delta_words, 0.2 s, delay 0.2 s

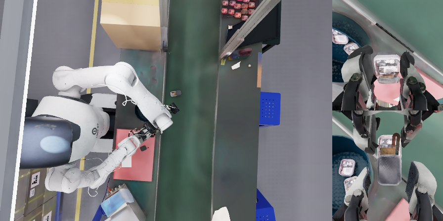R -70 1163 -40, 68 50 54, 62 1 -79, 55. L -24 1166 -4, 0 100 0, 62 0 -79, 37. Camera 1281, 0 100 5, 100 0 0

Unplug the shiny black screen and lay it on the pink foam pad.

R right 8 down 4 away 6 tipaway 0 open 1 L left 1 tipaway 0 close 37
